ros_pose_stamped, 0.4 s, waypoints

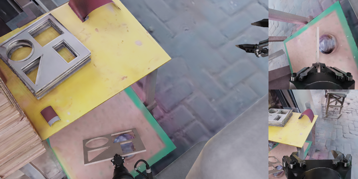R 293 -320 543, 77 23 -60, 28 -96 -2, 88. L 328 105 180, 60 -27 -75, -68 31 -66, 6. Camera 40 253 1335, 35 -27 -90, -61 -79 0
right_pose: {position: {x: 0.2933, y: -0.3201, z: 0.5429}, orientation: {x: -0.886, y: -0.119, z: -0.443, w: 0.073}}
right_gripper: {position: 0.0878}
left_pose: {position: {x: 0.3278, y: 0.1048, z: 0.1801}, orientation: {x: -0.508, y: 0.785, z: -0.298, w: 0.191}}
left_gripper: {position: 0.0058}

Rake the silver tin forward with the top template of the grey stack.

left_pose: {position: {x: 0.3230, y: 0.1055, z: 0.2178}, orientation: {x: -0.502, y: 0.775, z: -0.323, w: 0.207}}
left_gripper: {position: 0.0000}
